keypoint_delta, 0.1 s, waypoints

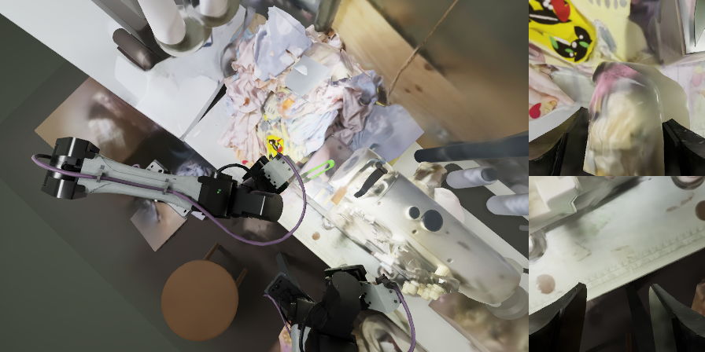R 228 660 -174, 67 67 31, 41 0 -91, 45. L 23 685 81, 55 68 48, 65 1 -76, 45. Camera 806, 1 99 13, 100 -1 0

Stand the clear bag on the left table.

R499500501499501503503499494 L468490524471499536530500468
